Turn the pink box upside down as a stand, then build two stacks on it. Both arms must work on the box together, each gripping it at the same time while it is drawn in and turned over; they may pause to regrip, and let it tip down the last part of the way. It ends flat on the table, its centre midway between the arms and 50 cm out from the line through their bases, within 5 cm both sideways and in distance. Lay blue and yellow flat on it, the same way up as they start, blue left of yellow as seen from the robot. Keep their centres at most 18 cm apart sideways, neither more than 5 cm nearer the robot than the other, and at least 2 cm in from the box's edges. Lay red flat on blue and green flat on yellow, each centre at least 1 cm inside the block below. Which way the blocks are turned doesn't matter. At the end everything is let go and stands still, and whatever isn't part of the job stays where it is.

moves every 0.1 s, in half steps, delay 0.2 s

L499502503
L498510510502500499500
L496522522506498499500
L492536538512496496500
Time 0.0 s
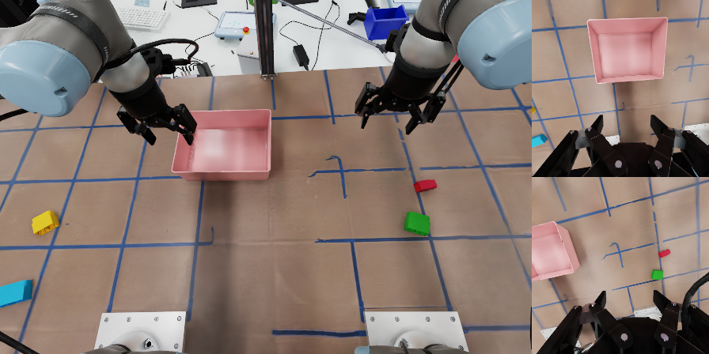C566 R560618328499599490598499480087 L443623325507599488599492492088

L488552551515494495500
L483568564520494495500
L478580576523492493500
L474590582528492493500
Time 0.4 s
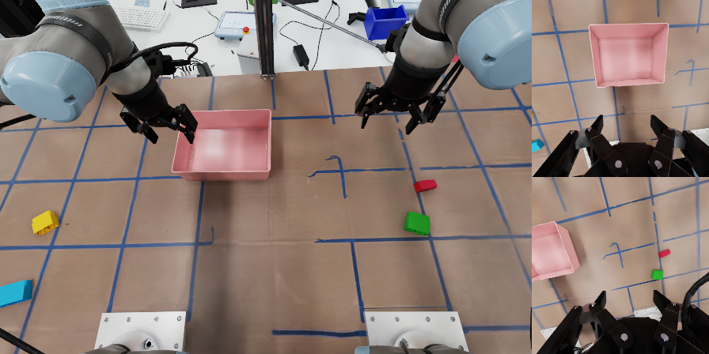C566 R560618328499599490598499480087 L442627330508599493599491493088

L468598588532490493500
L465602590536490491500
L459606588538490492500
L456606582541490493500
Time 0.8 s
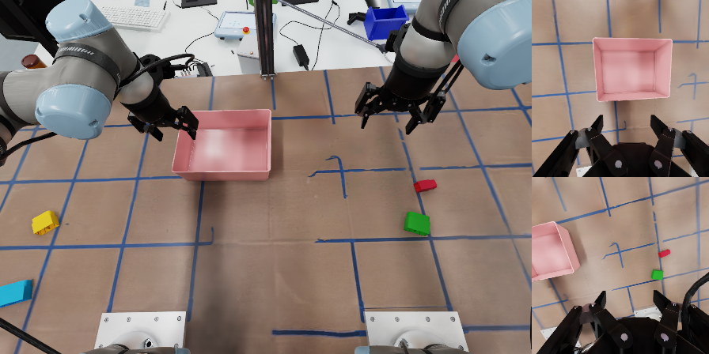C566 R560618328499599490598499480087 L438638340511599505599489496088

L453604575543490492500
L450598565544490494500
L449592555544490494500
L450584543545490495500
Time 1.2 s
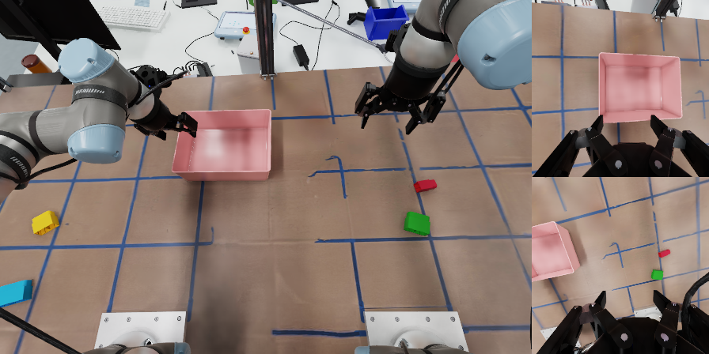C566 R560618328499599490598499480087 L433651350514596523599486498088

L451576531545490495500
L452566520546492497500
L454556507544492498500
L458544497542494499500
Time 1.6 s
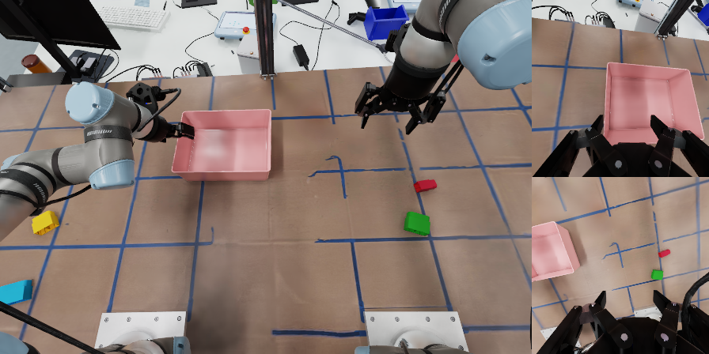C566 R560618328499599490598499480087 L427661356515590541599484499088

L461534489540494500500
L466526481538494499500
L470518477534496501500
L475512472531496500500
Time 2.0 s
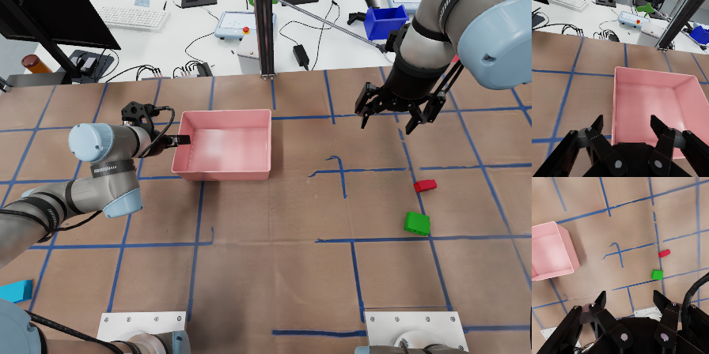C566 R560618328499599490598499480087 L422667355514582556599484499088

L479506472528496502500
L485502474523498502500
L488500477519498502500
L491500482513498503500
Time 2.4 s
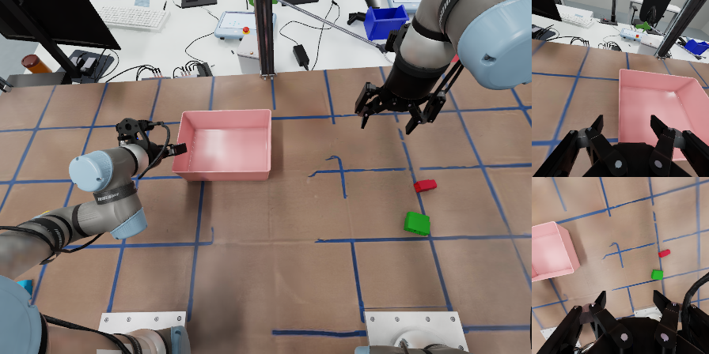C566 R560618328499599490598499480087 L419668352512574566599484499088

L495500489507498501500
L496500493
hold
hold
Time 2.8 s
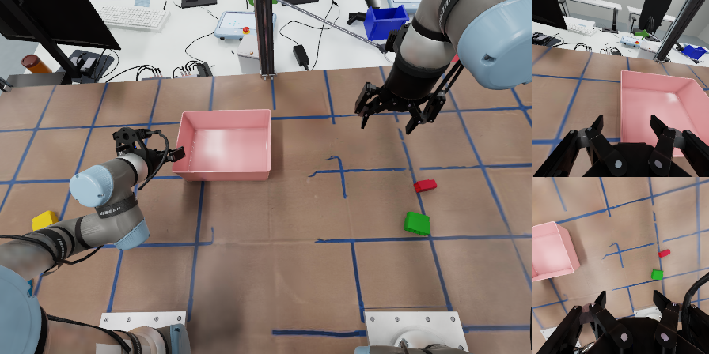C566 R560618328499599490598499480087 L418668350511570570599485499088

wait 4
R499502503
R495510512504500498500
R489520523505498497500
R480534537512496496500
R471548553515496495500
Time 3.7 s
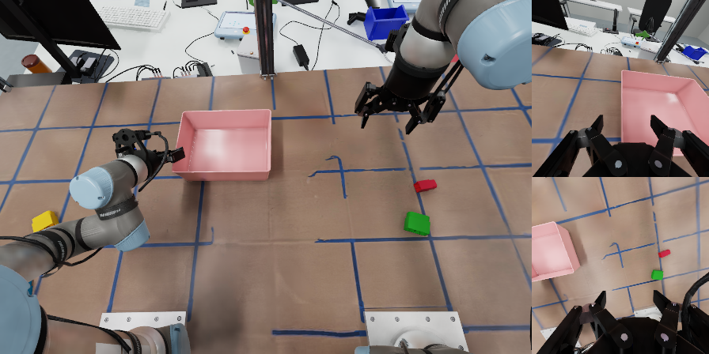C566 R560618329499600491598499480087 L418668350511570570599485499088

R459562565520494495500
R449574577523494493500
R438584585528492493500
R427592591532492493500
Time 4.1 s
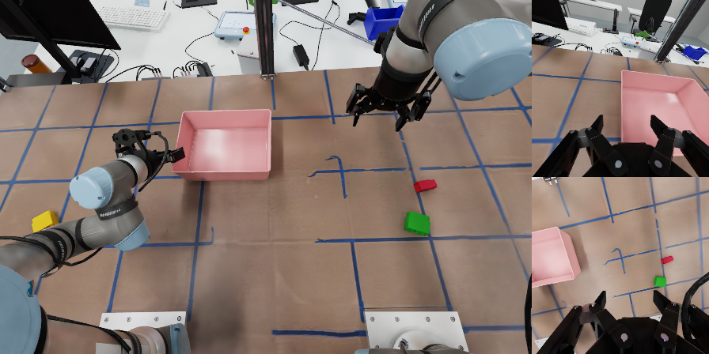C566 R556624336501600497598498482087 L418668350511570570599485499088

R415598590535490494500
R404602589539490494500
R394604583540490495500
R386604576543492496500
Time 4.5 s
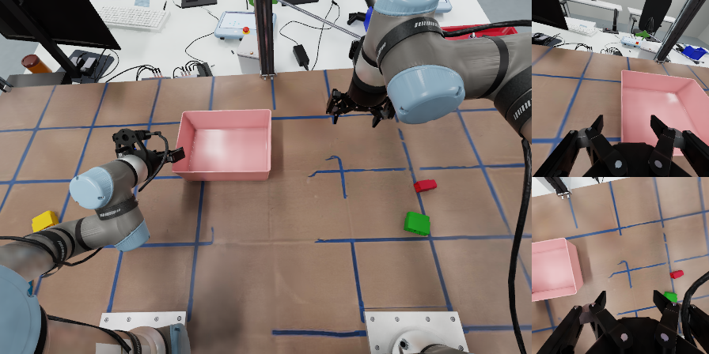C566 R547635347504599511599498485087 L418668350511570570599485499088

R379602563544492498500
R376598551545492500500
R373592537547492503500
R372586522546492506500
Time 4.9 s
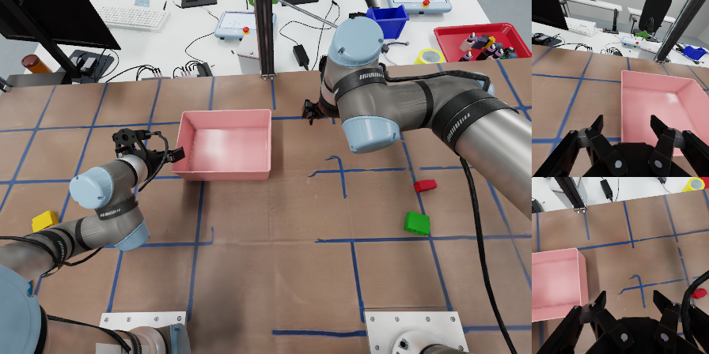C566 R534648356505596529599498488087 L418668350511570570599485499088

R372578509546492506500
R377570495545492509500
R385562484541494511500
R393554474539494511500
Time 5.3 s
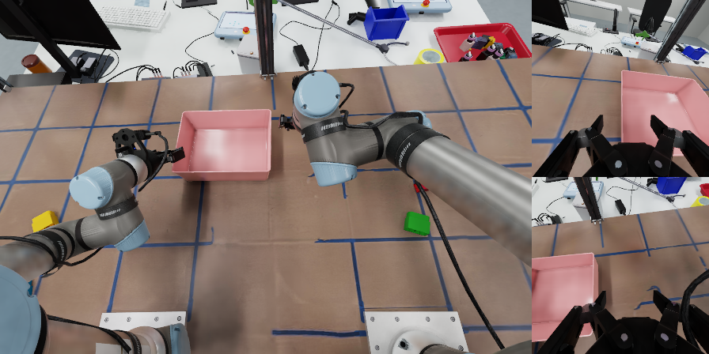C566 R518658359502588547600503492087 L418668350511570570599485499088

R402546466535494511500
R411538462533494512500
R423532458530496512500
R434526457526496512500
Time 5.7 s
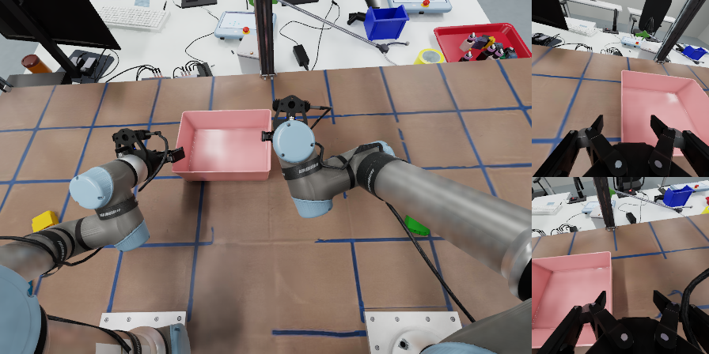C566 R506664356496580560600508495087 L418668350511570570599485499088

R446520460522498509500
R458514465518498509500
R469510475512498505500
R480506483507498505500
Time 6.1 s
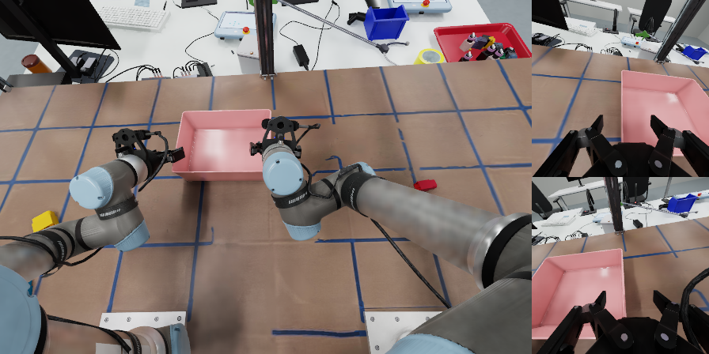C566 R498667351492572569599513498087 L418668350511570570599485499088

R488504490
R495502494
R496502497
hold
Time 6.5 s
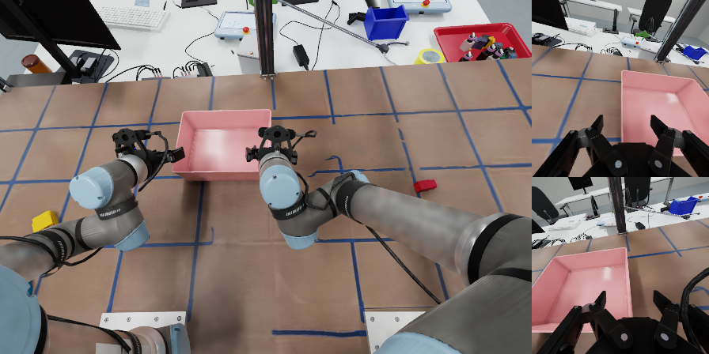C566 R496668350490570571599515499087 L418668350511570570599485499088

hold
hold
hold
hold
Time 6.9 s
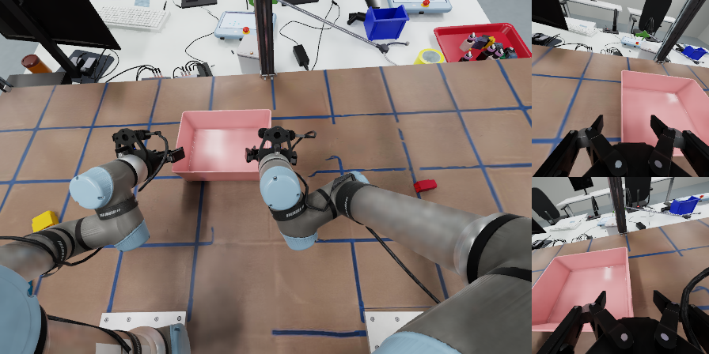C566 R495668349490570571599516499087 L418668350511570570599485499088

R500512500499500498460 L500512500500502500460
R500522500499500498460 L500524500500502500460
R499532498499500498460 L500536500500502500460
R499540498 L499546498
R500534500502500499460 L499540498500500500460
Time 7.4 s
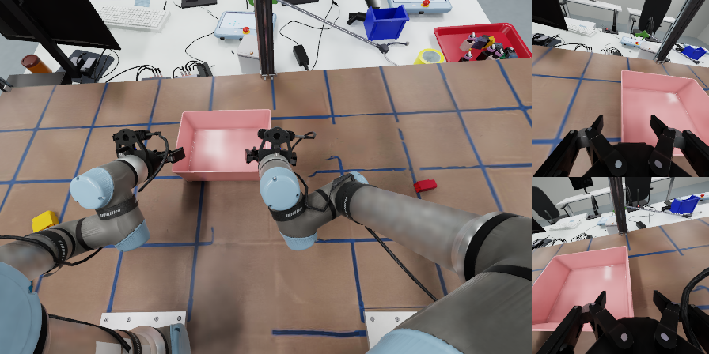C566 R495670349490570570599515499078 L418669350512570570599485499077

R500536500502500499464 L499540498500500500466
R500538500502500499478 L499542498500500500480
R499540498500500500481 L497546499500500500481
R499544498500500500487 L497548499500500500487
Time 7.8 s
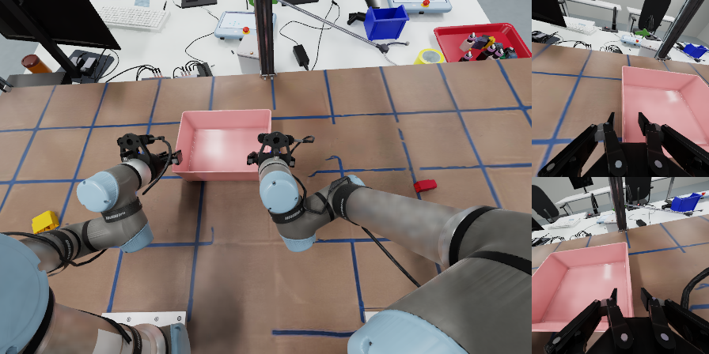C566 R495674349490570571599515499041 L418674350512570571599485499041

R499536498 L498540501
R500524500 L500530500
R500514500 L500518500
R500506500500500500472 L500510500500500500472
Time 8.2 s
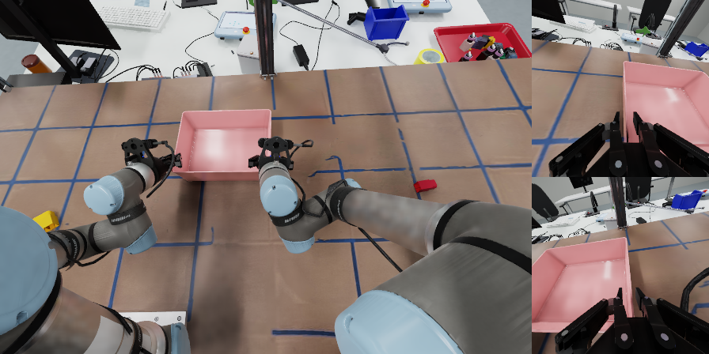C566 R495679349490570571599515499028 L418679350512570571599485499028

R500500500500500500472 L501502497500500500472
R500496500500500500472 L501500497500500500472
R500496500 L501498497
R500494500500500500481 L500496500500500500482
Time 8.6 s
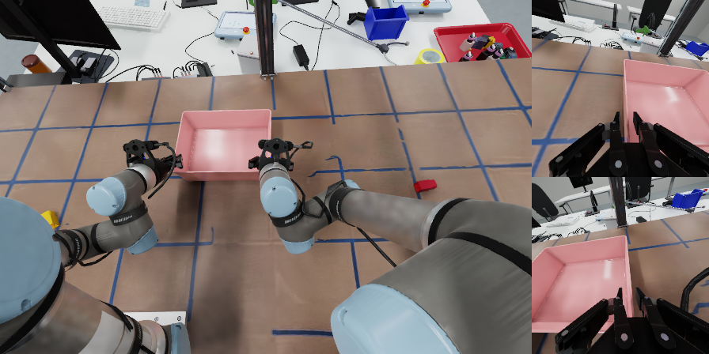C566 R495680349490570571599515499019 L418680350511570571599485499018

R500492500500500500495 L502494499499500498495
R500482500494500501495 L502484499493500499495
R500470500487500500495 L502472499484500499495
R500460500479500502495 L502462499478500500495
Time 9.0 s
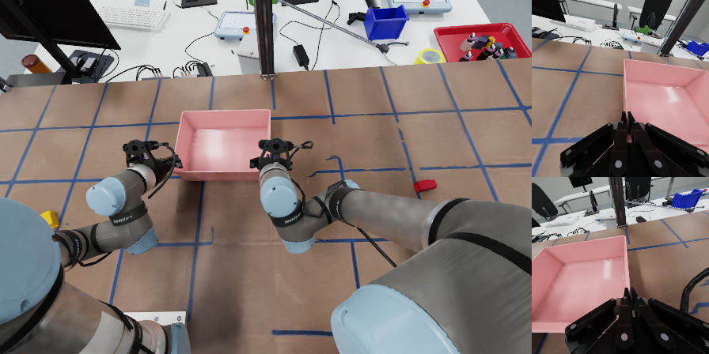C566 R495680349490570570599515499006 L417680350511570570599485499005

R498452501474500502495 L502456499473502500495
R500452500476500501495 L504456498475502499495
R500450500474500502495 L503454496475502499495
R500448500473500500495 L503454496473500500495
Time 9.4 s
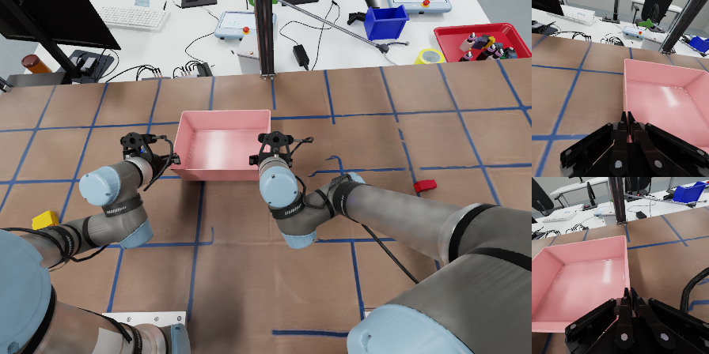C566 R495676348490576564599515498006 L417676350511576563599485500005

R500448500473500500495 L503452496473500500495
R500446500473500500495 L503450496471500501495
R500448500474500502495 L503450496473500500495
R500458500480500501495 L504462498480500501495
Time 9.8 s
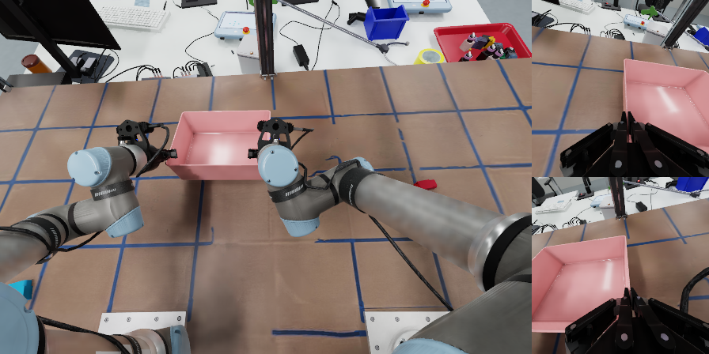C566 R495671348490583554599514496006 L417671350511583555599485502005

R500468500487500502495 L504472498487500500495
R501478502494500501495 L504484498493500499495
R499486503 L504490498
R499488503 L503494501
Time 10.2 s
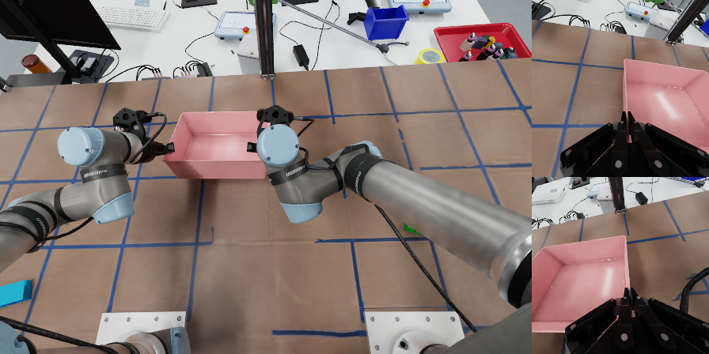C566 R495667348490587548599514495006 L417667350511587548599486503005

R499490503 L503496501
R499492503 L503496501
R499492503
R499494503
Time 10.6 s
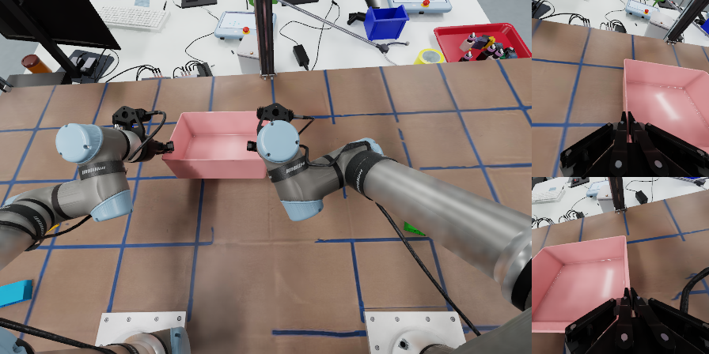C566 R495666348490588547599514495006 L417666350511588547599485503005

R498496501
hold
hold
hold
